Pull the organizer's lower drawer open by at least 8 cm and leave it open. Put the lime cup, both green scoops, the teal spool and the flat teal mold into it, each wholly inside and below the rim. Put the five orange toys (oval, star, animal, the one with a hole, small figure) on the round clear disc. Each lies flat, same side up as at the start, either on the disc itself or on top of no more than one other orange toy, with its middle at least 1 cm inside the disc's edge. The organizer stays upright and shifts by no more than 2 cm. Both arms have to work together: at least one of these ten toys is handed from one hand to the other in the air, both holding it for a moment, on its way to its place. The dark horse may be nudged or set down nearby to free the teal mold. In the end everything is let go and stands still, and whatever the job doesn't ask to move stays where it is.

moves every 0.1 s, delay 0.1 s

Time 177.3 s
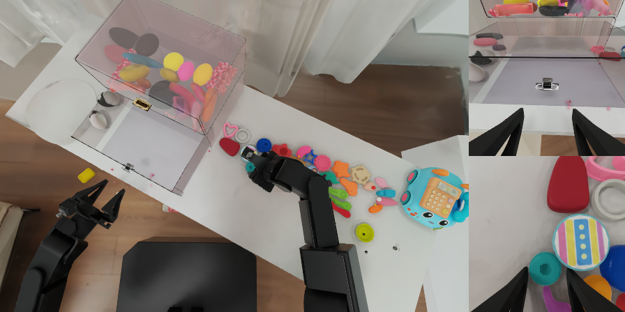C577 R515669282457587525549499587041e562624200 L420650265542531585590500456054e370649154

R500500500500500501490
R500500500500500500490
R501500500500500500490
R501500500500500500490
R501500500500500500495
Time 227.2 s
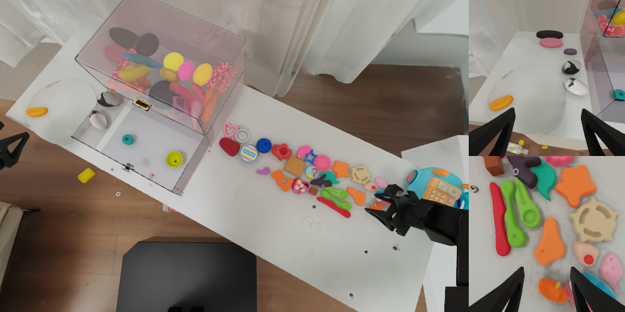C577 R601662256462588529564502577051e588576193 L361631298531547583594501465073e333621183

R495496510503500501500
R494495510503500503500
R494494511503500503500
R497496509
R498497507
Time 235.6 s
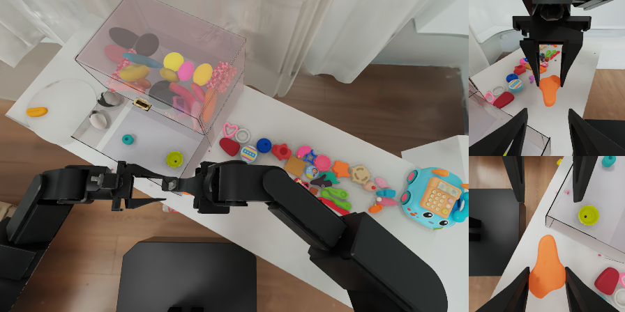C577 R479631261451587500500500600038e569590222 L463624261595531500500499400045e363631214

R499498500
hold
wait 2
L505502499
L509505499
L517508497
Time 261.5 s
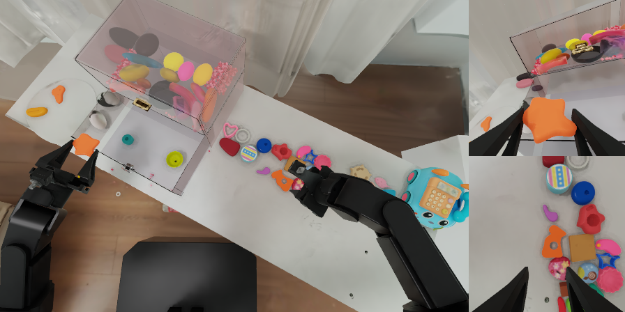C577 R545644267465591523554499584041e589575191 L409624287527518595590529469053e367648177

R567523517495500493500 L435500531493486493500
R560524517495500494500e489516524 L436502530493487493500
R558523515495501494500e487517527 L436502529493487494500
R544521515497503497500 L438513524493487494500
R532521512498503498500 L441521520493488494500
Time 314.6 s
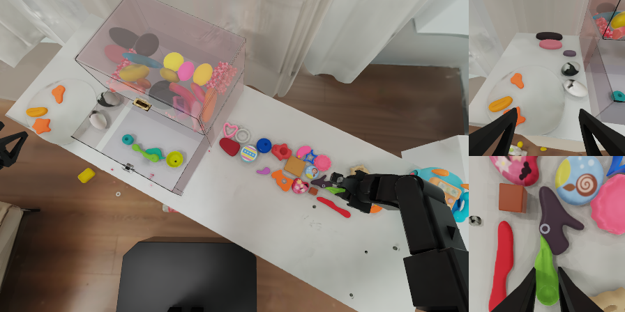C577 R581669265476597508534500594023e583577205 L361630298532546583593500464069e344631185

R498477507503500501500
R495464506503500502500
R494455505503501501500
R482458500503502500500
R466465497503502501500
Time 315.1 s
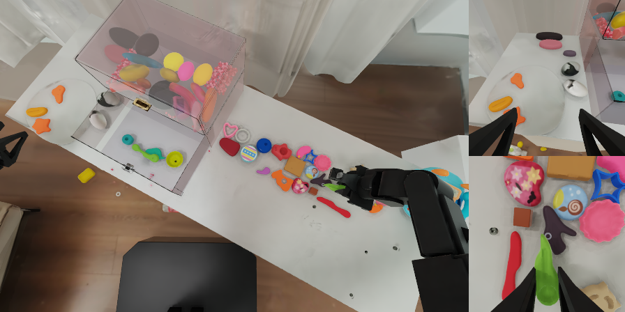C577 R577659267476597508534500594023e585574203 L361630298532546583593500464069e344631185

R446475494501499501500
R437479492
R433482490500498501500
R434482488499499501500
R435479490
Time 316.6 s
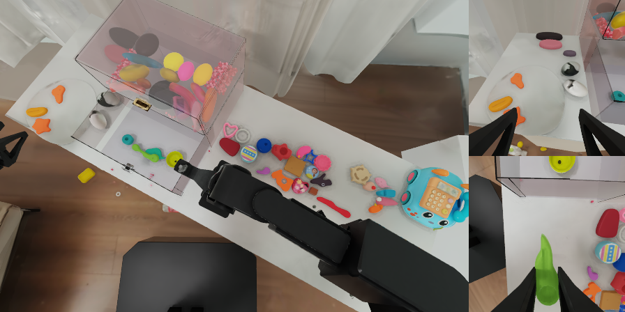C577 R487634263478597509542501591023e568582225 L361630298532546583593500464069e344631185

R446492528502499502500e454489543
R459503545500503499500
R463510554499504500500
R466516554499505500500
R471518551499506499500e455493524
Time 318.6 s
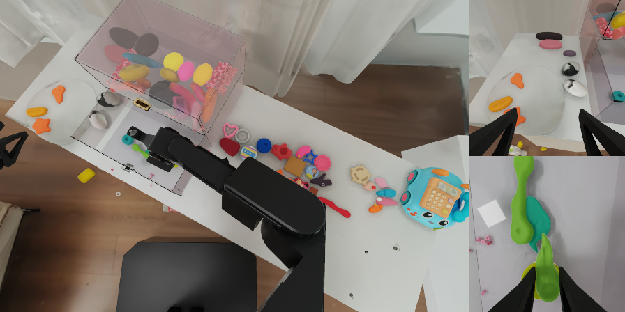C577 R451662291477597511542499591030e527592249 L361630298532546583593500464069e344631185

R503500502
R503501501
R503501501
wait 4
R501485502501500500500
R501471504502500501500
R502451504502500502500
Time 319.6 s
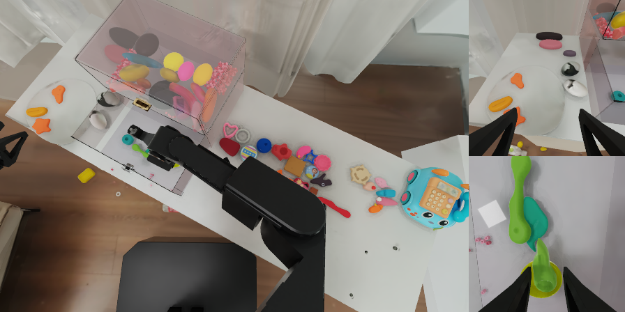C577 R451660291478597511543500590035e528591248 L361630298532546583593500464069e344631185

R502436503502500502500
R507437496503499502500
R512446486502499501500
R528466472500500500500
R538480463
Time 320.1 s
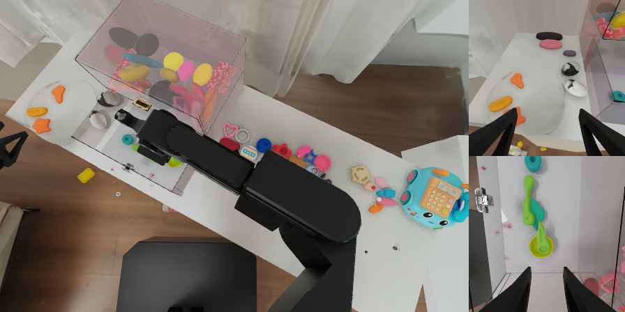C577 R456637290477597512545499589035e538581247 L361630298532546583593500464069e344631185

R547491455500500500500
R549497450499501500500
R549503452498501500511e552489463
R551502459499502501511e549486460
R557509476500504499507
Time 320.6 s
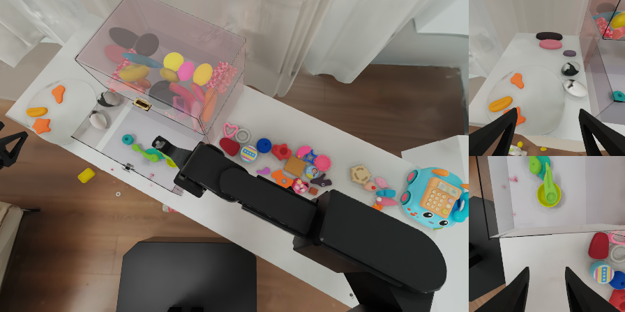C577 R480634272477597513550500586042e561579233 L361630298532546583593500464069e344631185

R558515488500505500500
R560525498499507499500
R564528506499509498500
R569530511499511498500
R570530512499511498500
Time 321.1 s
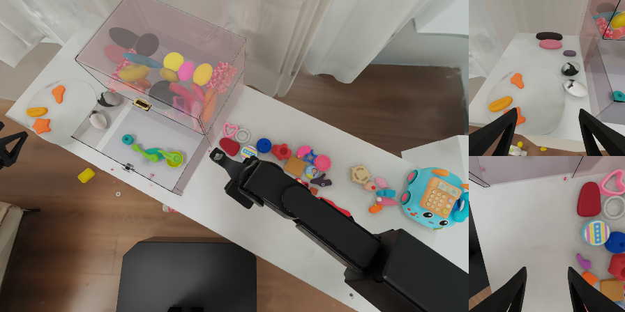C577 R507642270477596516558500582045e577576216 L361630298532546583593500464069e344631185

R569531510498511497500
R566531510499511497500e510506481
R554531507499508498500e506509487
R542530505499507499500
R524519506500504498500
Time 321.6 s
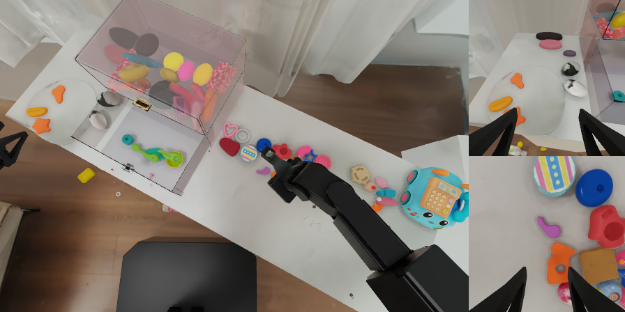C577 R533657273480597517568501573045e582577207 L361630298532546583593500464069e344631185

R512514502
R502509499
R501504498
hold
hold
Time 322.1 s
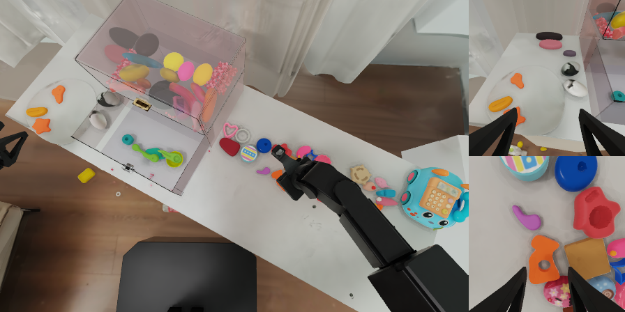C577 R539661275482597518571500571045e582578206 L361630298532546583593500464069e344631185

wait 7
R498503501500500500506
R496505501500500500506
R494507501
R496506500
R498507500
R499508500
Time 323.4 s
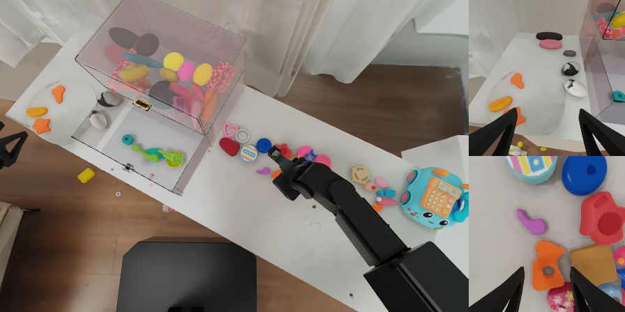C577 R537662275482597518569500572050e581579208 L361630298532546583593500464069e344631185

R498510500
R497510499
R498510500
R500507500
R501508500
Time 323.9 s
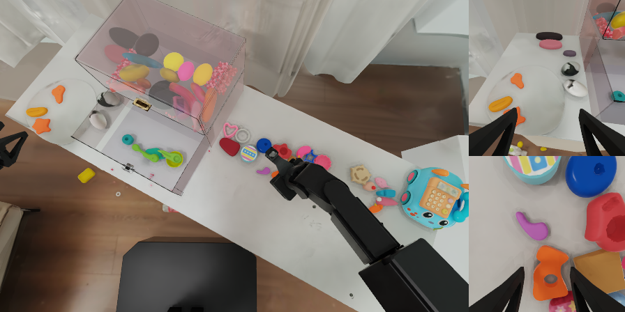C577 R536666275482597518569500572050e581581209 L361630298532546583593500464069e344631185

R501508500
R501510499
R500510499
R501509500
R501509499
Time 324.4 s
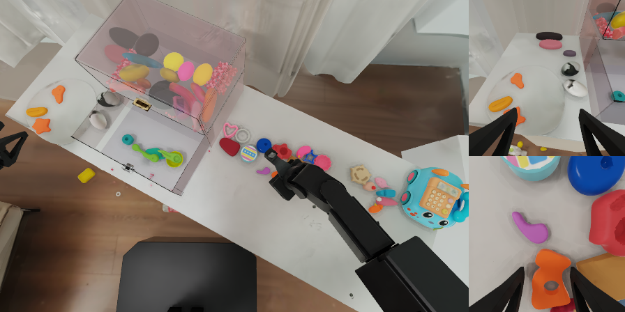C577 R536669275482597518570500572050e580582209 L361630298532546583593500464069e344631185

R501506499
R502505499
R500500500500500500500
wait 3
R500500500500500500495
R500500500500500500495
R500500500500500500490
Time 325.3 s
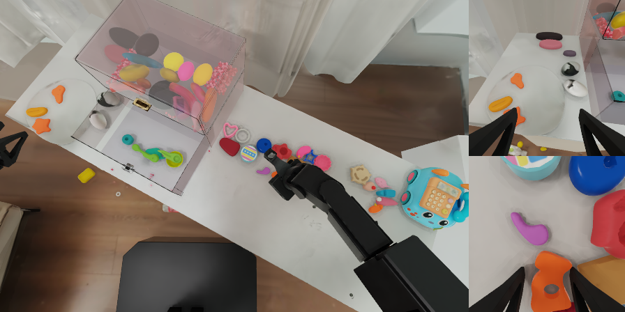C577 R536669275481597518569500572045e580583210 L361630298532546583593500464069e344631185

R500500500500500500490
R500500500500500500490
R500500500500500500490
R500500500500500500495
R500500500500500500495
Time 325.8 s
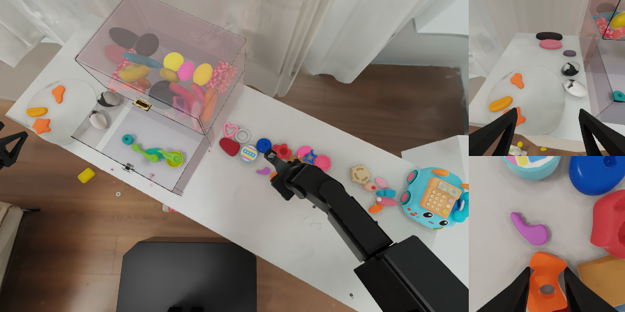C577 R536669275481597518569500572037e580583210 L361630298532546583593500464069e344631185

R500500500500500500495
R500500500500500500505
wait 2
R500488503501500501500 L503499499
R500475506503500501500 L506499498
R497464505 L514497495502502499520
R492453504503500502500 L519497492504503499520
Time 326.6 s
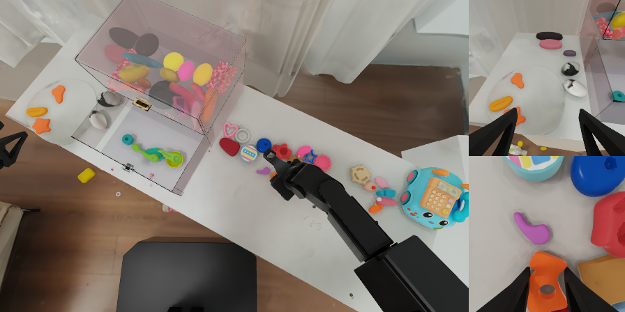C577 R535667275482597518569499572037e580582210 L362630298532546583593500464072e344632184

R479454499502498501500 L527500489504503498512
R466460493501497501500 L533502487503504497500
R447465488500494502500 L539499485505505497500
R438468486500492502500 L539497484506505497500
R429469487501491503500e486512520 L541497483506505497500
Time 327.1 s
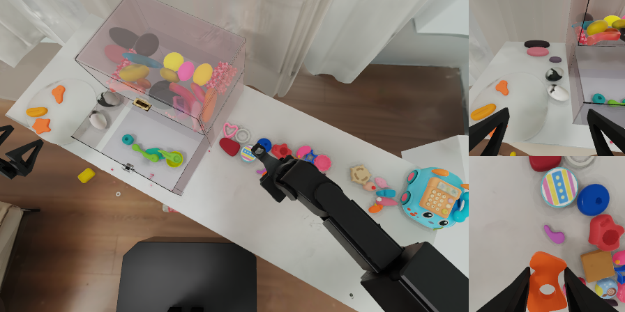C577 R524650272484597517568498573037e580578210 L373628293538539584591500459087e348636181

R427469485500491503500e482514524 L541497483505504497500
R431469486501491503500 L542497482505505496500
R434469486501491502500 L543496482506506496500
R433469495502492502500 L541498483505505497500
R432473500502492502500 L541497483505505497500
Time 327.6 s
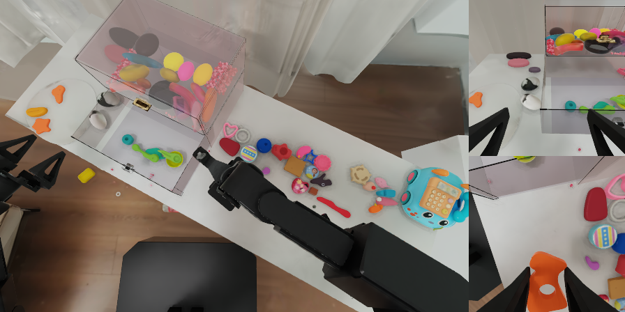C577 R493637267482597515561500579037e570582223 L390627286545529585588500453087e356642175

R433481509501494502500 L542496482506505496500
R435485516501495501500e448487545 L541496481505505496500
R437490522501497500500e444480544 L542497481505505496500
R441491525501498498500 L541496482506505497500
R440493524499498499500 L538496483505505497500
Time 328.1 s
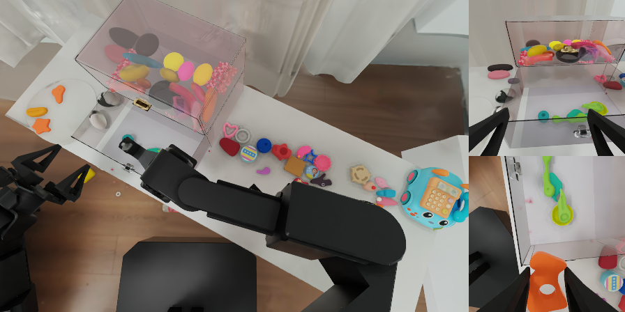C577 R460629272478596515553499585037e546580243 L408625279552519583585500447087e364647171

R439494523499498499500 L535497484504504497500
R444492525e442478522 L529497486503503497500
R448492524500499500500e444475517 L526497487503503497500
R465493521 L518498491502502498500
R477496516 L514498493
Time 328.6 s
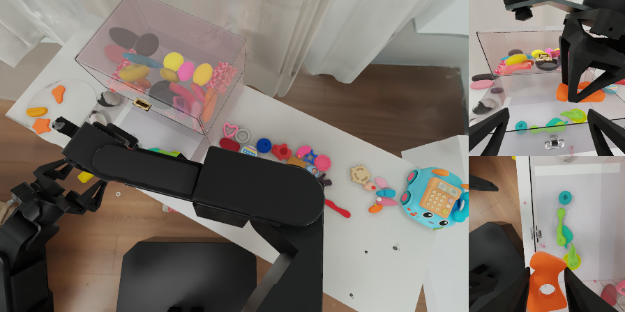C577 R431626281477596514549499587037e519574254 L420624274557512582582501443087e371650168

R492499509 L509499495
R498498505e495490502 L507499496
R501497502e499489501 L505501497
R502496503 L504501497
R501497502 L504501497
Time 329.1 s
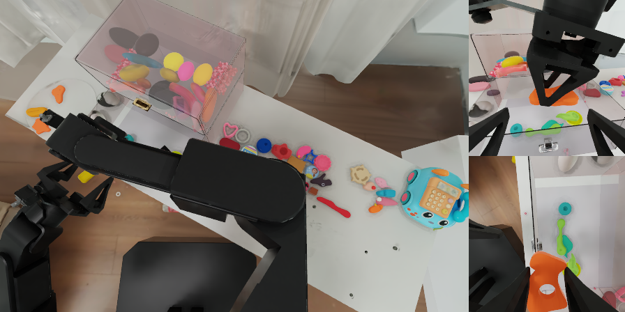C577 R427626284477596514549499587037e513572255 L422623273557511581582501442087e372650168

R501498501 L504501497
R501498502 L504500497
R501498502 L502499498
hold
hold
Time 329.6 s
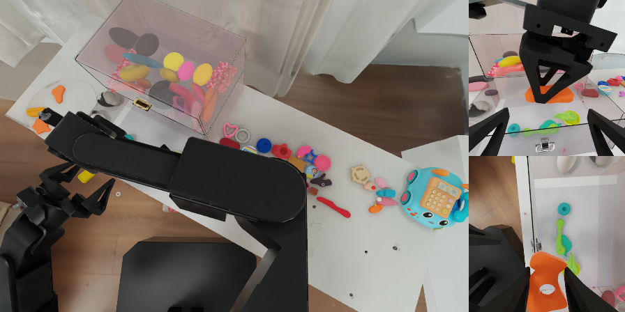C577 R427626284478597514549499587037e513571256 L423623272558510581581500442087e373651167

hold
L503501503501501500500
L505501507
L510503514
L513504521
L513502523
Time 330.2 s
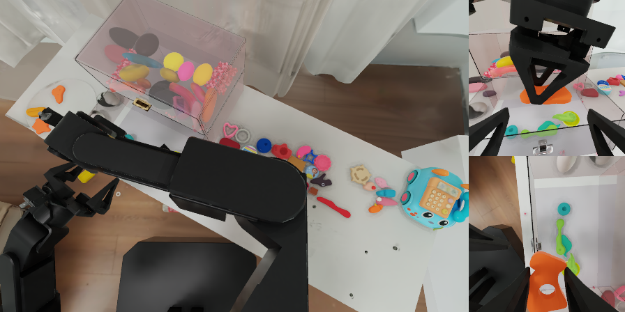C577 R427626284478597513550499587037e513571256 L427624275558510581581501441087e375651169

L510502521
L505503516
L504501513
L501501509
L500500507
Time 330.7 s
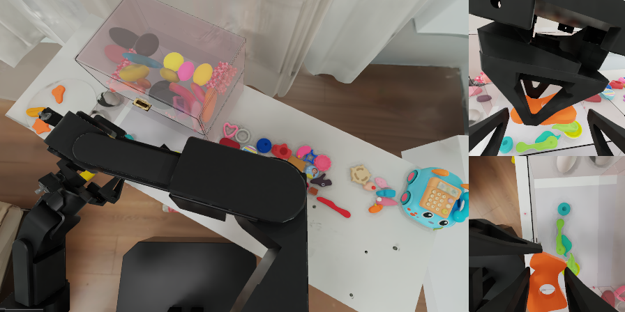C577 R427626284478597513550499587037e513571256 L430625279559510580581501441087e378652174

L499500506
L499500506
L499500506
L499500506
L500499504
L500499502
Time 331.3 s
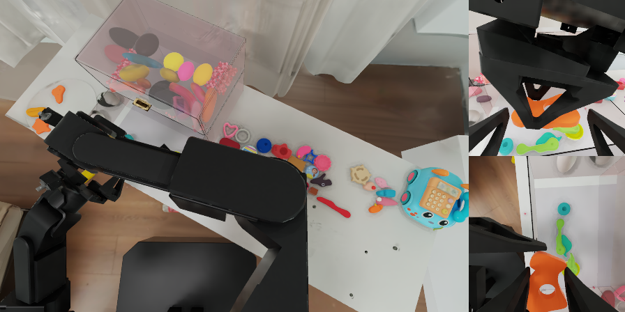C577 R427626284478597513550499587037e513571256 L430625280559510580581501441087e378651175

hold
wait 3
L500500500500500500495
L500500500500500500495
L500500500500500500490
L500500500500500500490
